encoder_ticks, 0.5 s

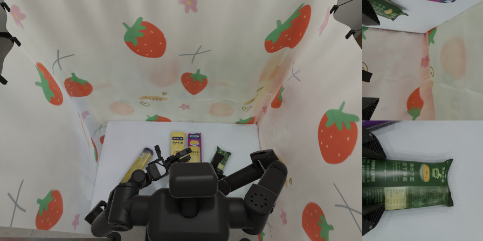R joints -67 -37 134 -123 -109 -56 -80, 309 -177 10, 44 -23 -87, -46 -89 0, 74. L joints 10 33 -26 -111 107 28 -9, 351 -32 179, 50 -86 0, -1 0 100, 108. Camera -83 27 1333, 48 1 -88, 4 -100 1
1291,1627,3571,650,804,1408,1133,74,2158,2424,1748,788,3260,2372,1943,108

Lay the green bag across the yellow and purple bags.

1240,1594,3575,572,833,1413,1084,58,2158,2424,1748,788,3260,2372,1943,108
